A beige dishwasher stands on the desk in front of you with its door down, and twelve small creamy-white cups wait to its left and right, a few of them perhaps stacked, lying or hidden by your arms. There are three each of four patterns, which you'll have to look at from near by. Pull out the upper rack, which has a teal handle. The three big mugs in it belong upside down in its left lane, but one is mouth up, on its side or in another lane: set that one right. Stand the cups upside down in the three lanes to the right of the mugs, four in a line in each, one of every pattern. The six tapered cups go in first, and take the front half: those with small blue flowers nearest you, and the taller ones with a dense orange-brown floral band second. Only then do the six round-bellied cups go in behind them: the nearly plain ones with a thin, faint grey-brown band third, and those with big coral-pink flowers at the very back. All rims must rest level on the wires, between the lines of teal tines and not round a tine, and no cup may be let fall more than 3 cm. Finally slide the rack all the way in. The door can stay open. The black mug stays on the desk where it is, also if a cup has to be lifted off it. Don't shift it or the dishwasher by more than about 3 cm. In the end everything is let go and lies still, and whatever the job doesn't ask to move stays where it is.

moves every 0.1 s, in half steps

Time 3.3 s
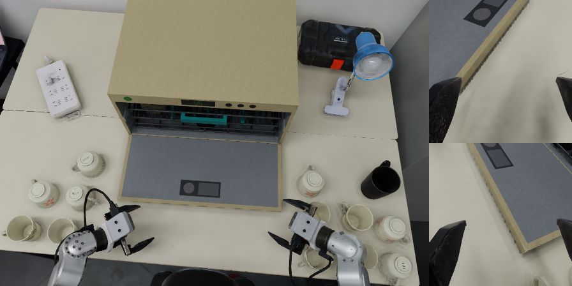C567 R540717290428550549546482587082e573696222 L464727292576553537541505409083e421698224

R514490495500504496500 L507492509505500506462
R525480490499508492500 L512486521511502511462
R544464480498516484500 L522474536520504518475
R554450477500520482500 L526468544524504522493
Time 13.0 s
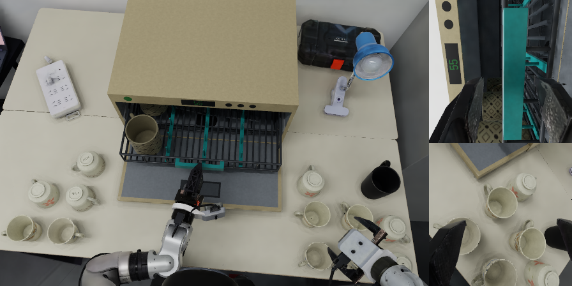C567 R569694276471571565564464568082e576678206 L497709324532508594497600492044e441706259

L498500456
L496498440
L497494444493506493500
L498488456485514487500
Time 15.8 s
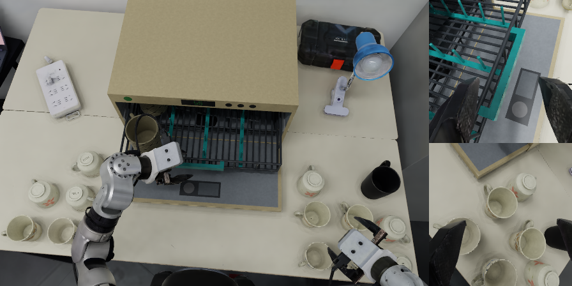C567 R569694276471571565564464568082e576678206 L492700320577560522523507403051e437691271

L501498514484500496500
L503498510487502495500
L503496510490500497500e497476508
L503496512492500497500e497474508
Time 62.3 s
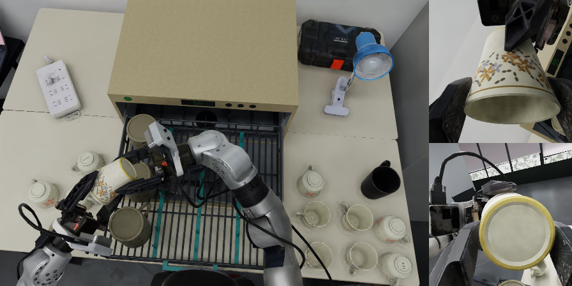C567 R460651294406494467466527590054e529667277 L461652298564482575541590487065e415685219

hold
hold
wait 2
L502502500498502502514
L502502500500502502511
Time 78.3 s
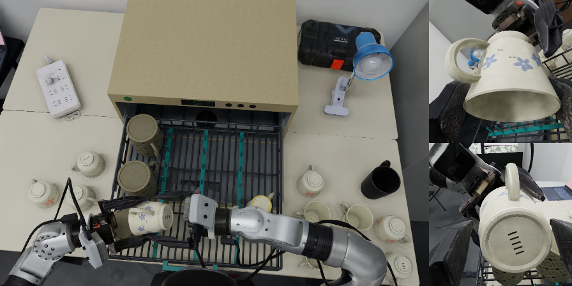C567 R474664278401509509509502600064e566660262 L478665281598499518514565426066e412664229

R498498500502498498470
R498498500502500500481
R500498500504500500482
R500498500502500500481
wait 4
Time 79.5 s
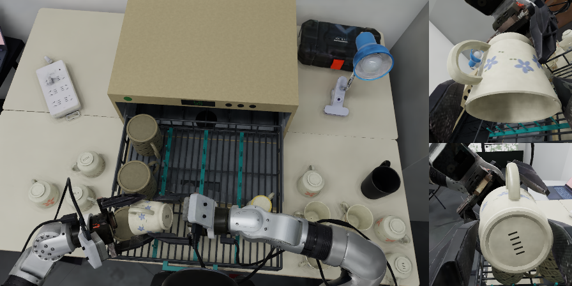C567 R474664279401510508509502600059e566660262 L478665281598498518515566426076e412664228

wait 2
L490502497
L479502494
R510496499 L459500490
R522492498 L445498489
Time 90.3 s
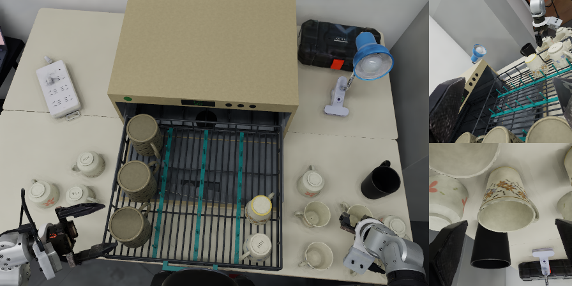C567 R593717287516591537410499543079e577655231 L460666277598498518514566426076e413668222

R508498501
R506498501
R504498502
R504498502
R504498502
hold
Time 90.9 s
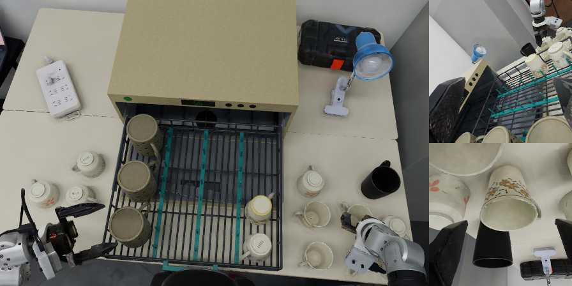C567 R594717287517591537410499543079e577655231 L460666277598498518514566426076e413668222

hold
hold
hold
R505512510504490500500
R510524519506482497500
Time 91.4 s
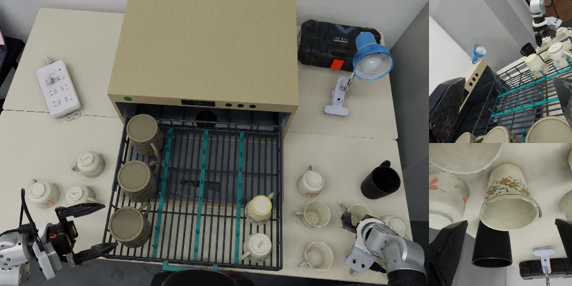C567 R594718288516591539409499541079e577655232 L460666277598498518514566426076e413668222

R514534523506482497500
R514534519504488498500
R513530515502494498500
R509520509
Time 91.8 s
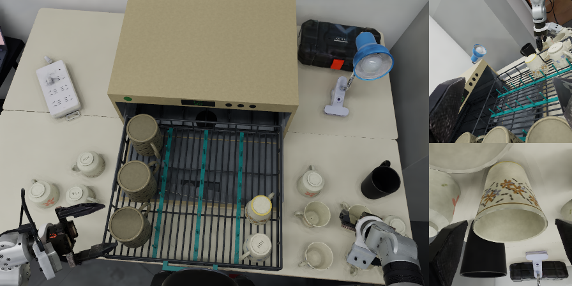C567 R596723292514590541406499534079e578657236 L460666277598498518514566426076e413668222

R509516507
R507516505
R507518505
R506516503
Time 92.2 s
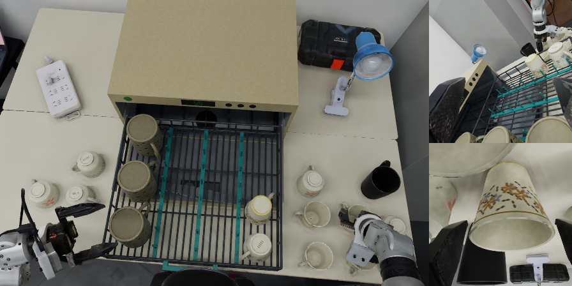C567 R597726293514590542406499534079e578658238 L460666277598498518514566426076e413668222

R506514503
R506514503
R506510501
R504506500
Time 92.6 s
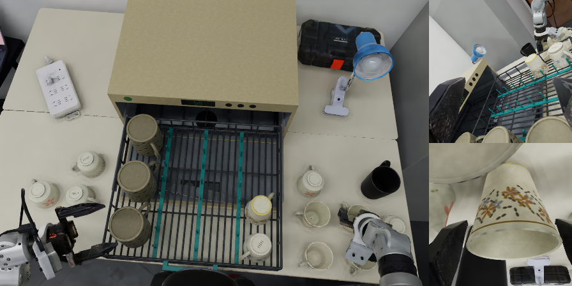C567 R597728294514590542406499534079e578659240 L460666277598498518514566426076e413668222

R504502498500500500469
R502502498500500500469
R504502498500500500481
R504502498500500500485
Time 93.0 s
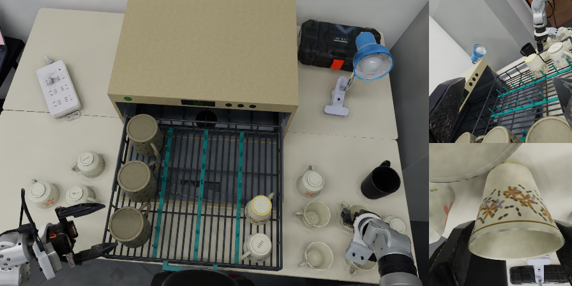C567 R597728294514590542406499534064e578659240 L460666277598498518514566426076e413668222

R502502496500500500485
R502502496498500498485
R502502496
hold
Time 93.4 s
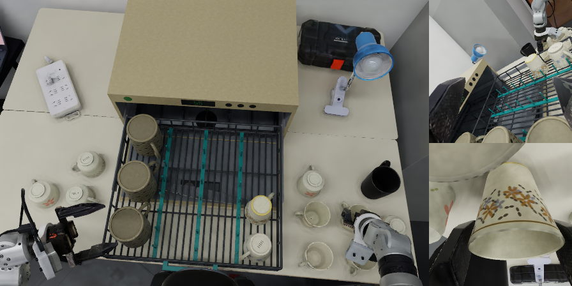C567 R597728294514589543406499534064e578659240 L460666277598498518514566426076e412668222

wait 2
R498490498 L503510512500498498494
R500478498 L508518525500494496494
R498462500502500504490 L514530541496494496500
R499448506507500507490 L517538549491494495500
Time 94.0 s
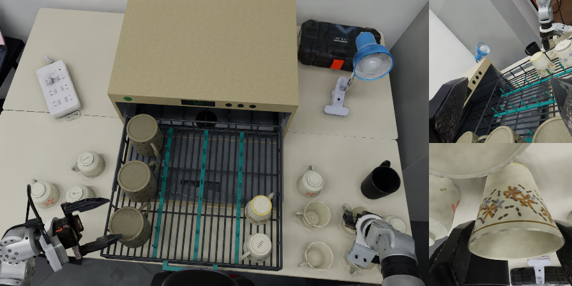C567 R597725293513591540406499534064e578658238 L462667282598496520518565426071e412668227

R491446507510498519490 L521538554484498496500
R484450506511496531490 L523540554476500496500
R480450506514496539490 L533532551468504501500
R474446506514496543490 L537530551460504504500
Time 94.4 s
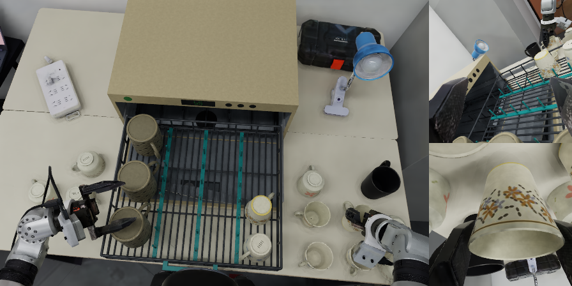C567 R595719292496590544407481531064e577656237 L467670290598496518517558421071e413667237

R467444509514496543490 L551524545455508510500
R461444510512496545490 L560518540451512515500
R453446511512496545490 L569514532452516521500
R447446511512496545490 L569510526452514523500
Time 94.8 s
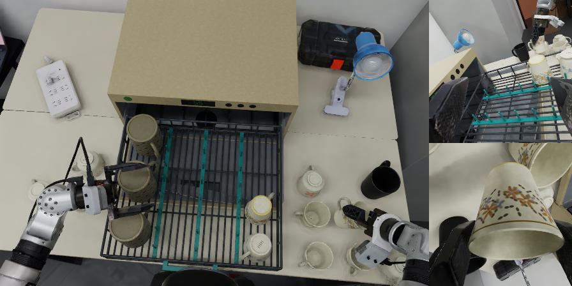C567 R588712292473584548415456528064e577656237 L478669297599504510507540409071e414670246

R439446514513496547490 L570504519454512524500
R433446516513496547490 L572498515456512526500
R429446519511496547490 L574492513460510528500
R427444519512496545490 L570490513463508530500
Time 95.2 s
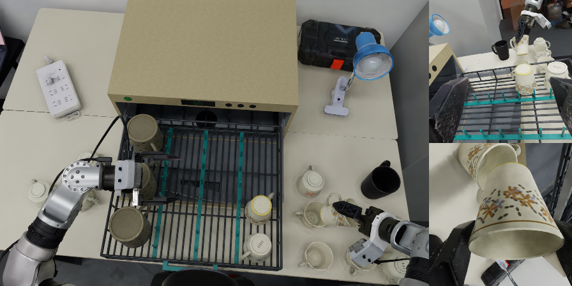C567 R578706293453573549428436526064e577656238 L492665299598518498494520402071e419670258

R443454517511496535490 L549498511470504525500
R439452518512498537490 L548494514472502523500
R429448519510496541490 L553484513474500523500
R439456518509498533490 L545482510482500518500
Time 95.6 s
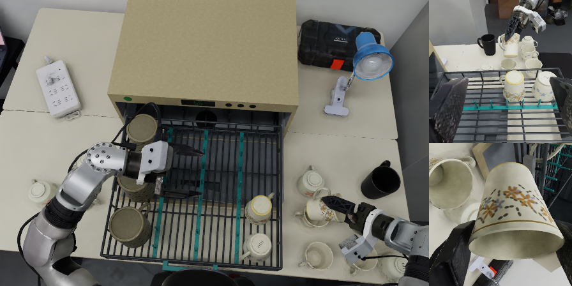C567 R569701295439561550441423523064e577656239 L503662300595528490488503401071e427666269

R435456516507496535490 L529490511487498515500
R429452517510498539490 L521490514491496511500
R441456516507498533490 L519486508497498508500
R437454516507498535490 L507494507
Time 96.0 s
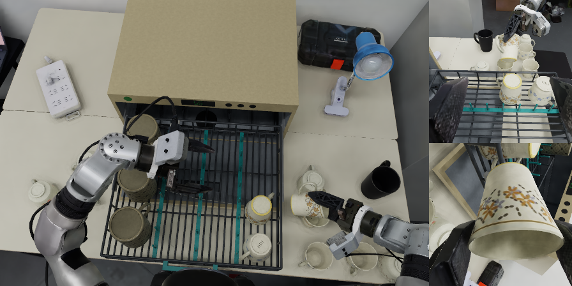C567 R559697296429550550455413522064e577656239 L507661301594532489489496401071e432662272

R433450516508500539490 L500496504
R437452516507500535490 L502494502
R437450516507500535490 L502492500
R433446518506500540490 L502492500
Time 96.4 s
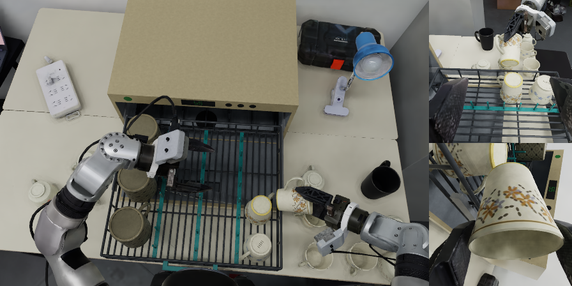C567 R549692298421536550470407521064e577656238 L507661302594533489490496401071e433662273

R443448517507500535490 L502494500
R441448516506500538490
R435444516504500540490
R443448515503500536490
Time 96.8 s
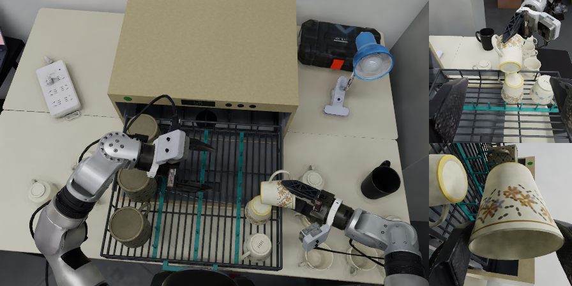C567 R539687299415521549488403520064e577656239 L507660302594534490490497401071e433661273

R441446514504500538490
R439440516504502542490
R449446513503502536490
R453446513501502536490
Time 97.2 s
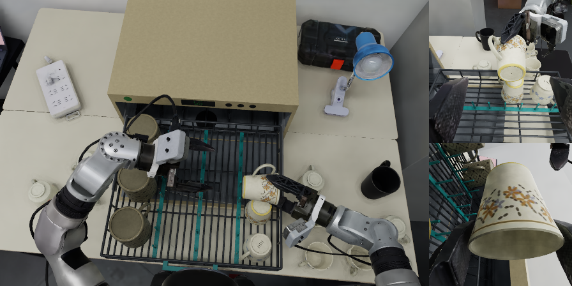C567 R529681300413506548505402521064e577657241 L507660302594534490490497401071e433661273

R459446512501502534490
R455444512501502536490e501514510
R471456511502502526490e501512506
R475452510504502524490
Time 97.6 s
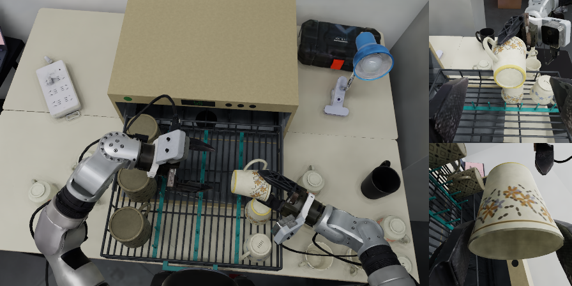C567 R523678302413495549519405523064e577659242 L507660302594534490490497401071e433661273

R477446508506500522490
R478454506504500522490
R482458506504502520490
R482460506504502520490
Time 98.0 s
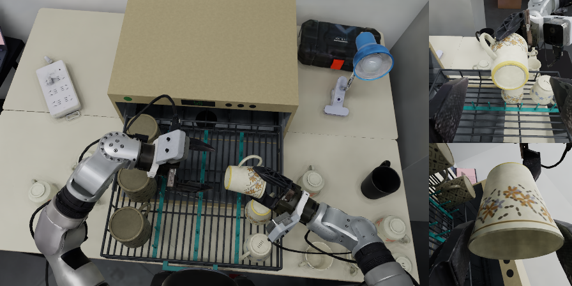C567 R519674302414488549526406523064e577659243 L507660302594534490490497401071e433661273

R486464505504502516490
R488464505504500516490
R488462505504502516490
R488462505504502518490
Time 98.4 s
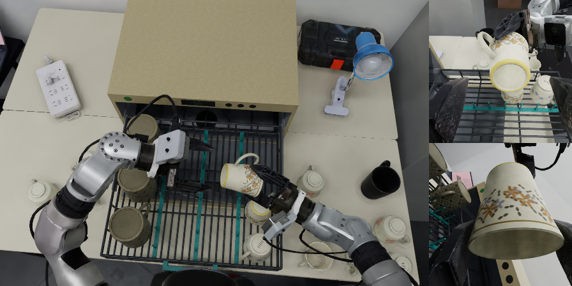C567 R517673302414484549530408524064e576659244 L507660302594534490490497401071e433661273

R490466505503502514490
R496472504505500510490
R498474502505500508490
R498474502505500508490
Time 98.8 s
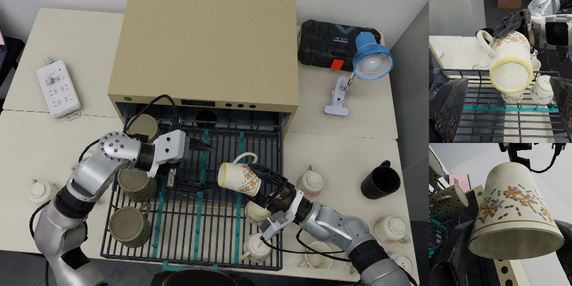C567 R516671302414482548533409524064e576659244 L507660302594534490490497401071e433661273

R498476502505502508490
R500480504503502506490
R500488502
R500494500
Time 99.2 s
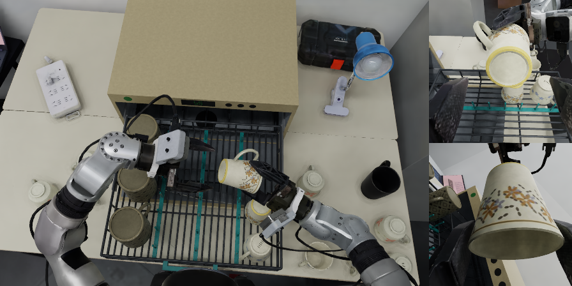C567 R516669303416479549535409522064e576659244 L507660302594534490490497401071e433661273

hold
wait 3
L514506499
L528510497500502498500
L540514496
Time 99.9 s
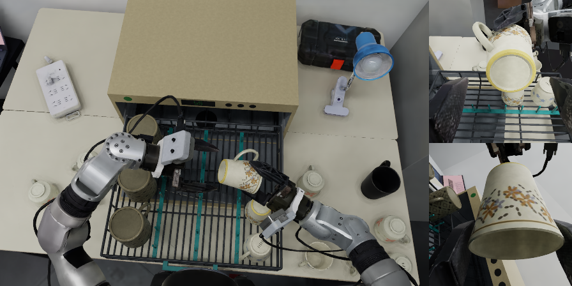C567 R516669303415479549535409522064e576659244 L510662302593534489490497401071e434662274

L538514496
L532510497
L520506496
L518504496
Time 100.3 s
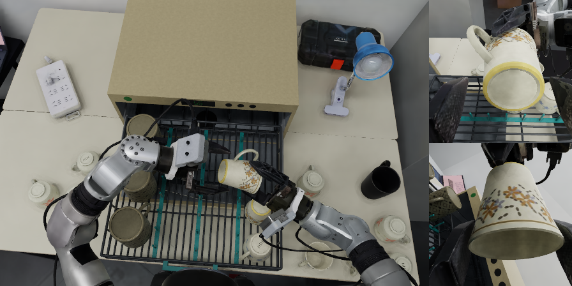C567 R516669303415479549535409522064e576659244 L515663302593534490490498401071e437663276

L516504496
L518504496
L514504497
L514504497
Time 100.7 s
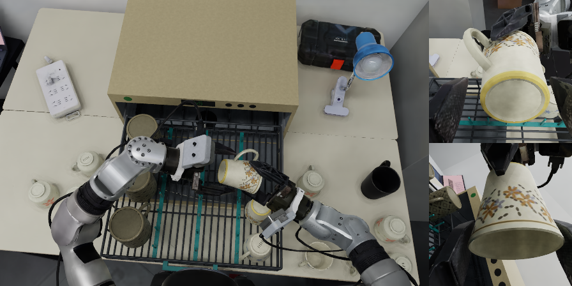C567 R516669303415479549535409522064e576659244 L518664301594534490490498401071e438664277

L514504497
L512504495
L506502497
L502502498498500498468
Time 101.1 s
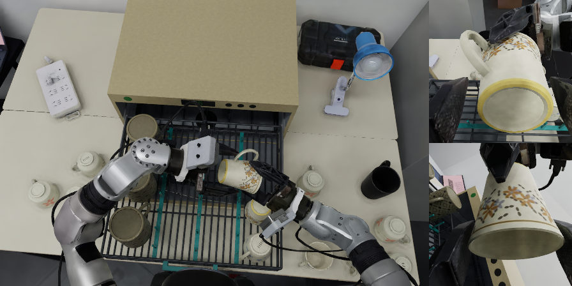C567 R516669303415479549535409522064e576659244 L519665301594534490490498401065e439664277

L502500498498500498468
L502500498498500498480
L500500500498500498485
L500500500498500498485
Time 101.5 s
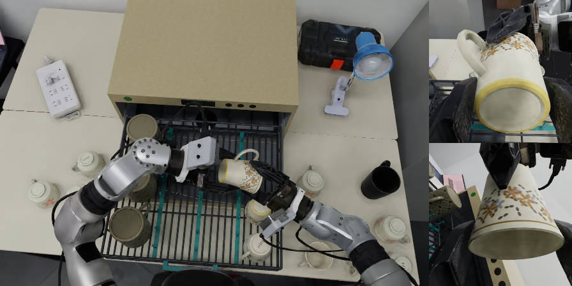C567 R516669303416479550535409522064e576659244 L519665301594533489489497401055e439665277

L500500498500500498485
L500498500
L500498500
hold
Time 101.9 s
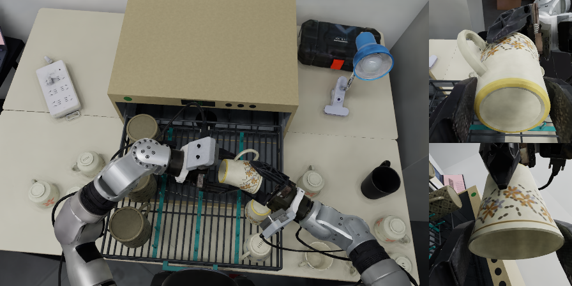C567 R516669303416480549535409522064e576659244 L519665301594533489489497401055e439665277

hold
R500498500500500502514
R500498500500500500511
R500500500500500500508
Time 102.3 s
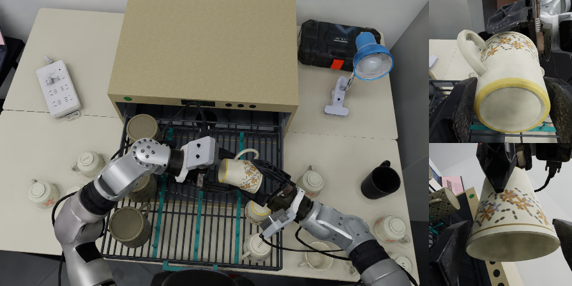C567 R516668303416478549536409522074e576659244 L519665301594533489490497401055e439665277

R500504502
R500504502
R500504502
R510506495
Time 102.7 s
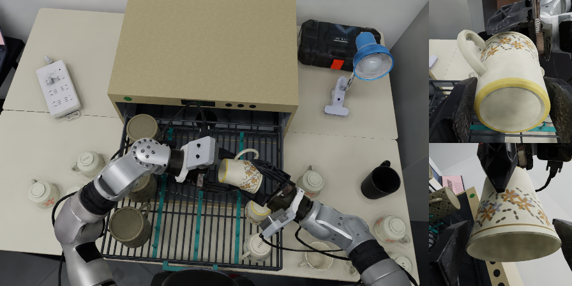C567 R516668303416479549536409522074e576659244 L519665301594533489490497401055e439665277

R521508490
R540512478 L490496501
R553516469 L480492502
R558522472489502495500 L476492500499500508490
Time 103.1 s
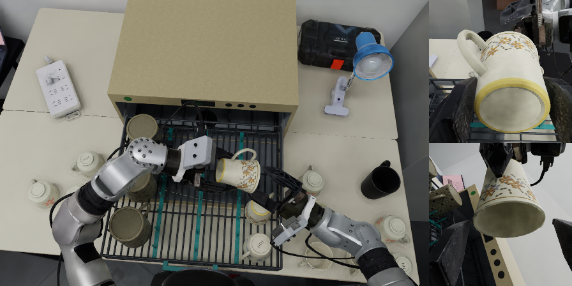C567 R523670299416479550536409523074e577658240 L517664301594533489489497401055e439664277

R554526479477504494500 L478492500496500516490
R553530489465508493505 L478498500493498527490
R556532495459512494505 L472508503489496535490
R552534499457514490500 L468516503490494541490
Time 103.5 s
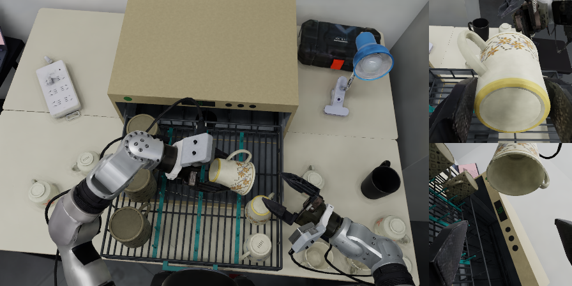C567 R532674296417494556532413538078e578656234 L514663300588546487489493401055e440657276

R550534499457516490500 L464518505492492543490
R546534502457516490500 L464528505494492545490
R544536502455516488500 L462532506496490547490
R543536504455516488500 L462540504498490546490
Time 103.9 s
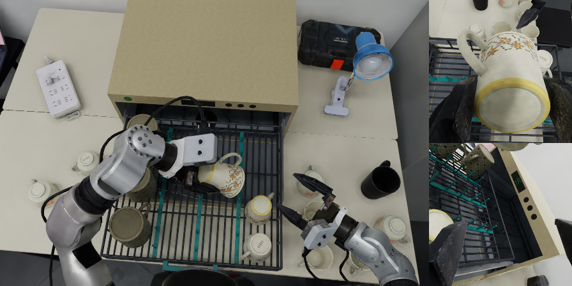C567 R540679296423516562530423556079e577654228 L509666299574566488493490401055e443650275

R541538504456516486500 L460544504502488546490
R536538503458516486500 L458552504504488546490
R536538503458518486500 L456556502505490548490
R536540503458520486500 L454560502504490546490
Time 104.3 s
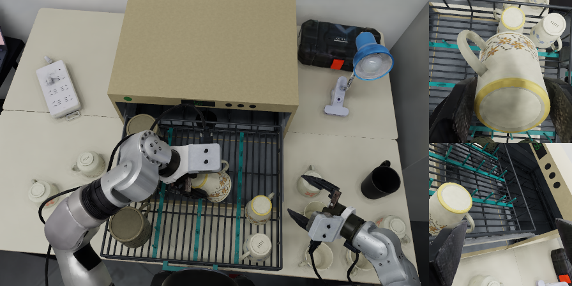C567 R546685295431537562529436571079e577653225 L502675299555583492499492400055e444646273

R536540503458520484500 L452562501504490546490
R536542501458520484500 L450564499504492546490e503482490
R538542500458520484500 L448562501505494548490e505480489
R538544498460520484500 L446566499502496546490
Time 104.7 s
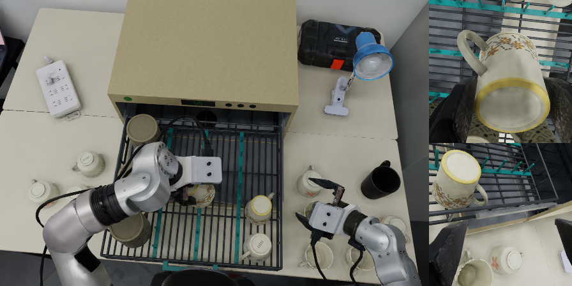C567 R551691295442558557532452581079e576653225 L494686298532595496502495400055e445643272

R536546499460520482500 L446570499500496546490
R536548499460522482500 L446560501502496542490
R538548496460522480500 L450552503502498540490
R540550494462524480500 L460536506503498530490
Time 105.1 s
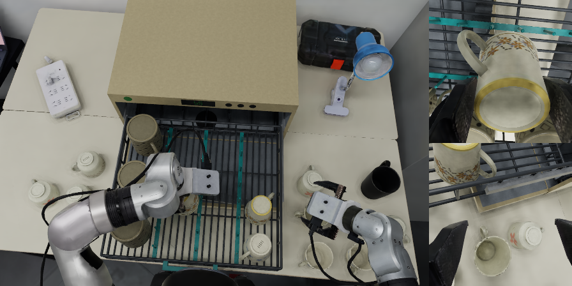C567 R555698294454575548539469587079e577653228 L486696296510599495501495400055e447643273

R542550494462524480500 L470526505504498522490
R544552494462524482500 L480512506503496512490e508488495
R546550494464526481500 L487506507503496508490e505486493
R548548493466526481500 L492504505500496504490
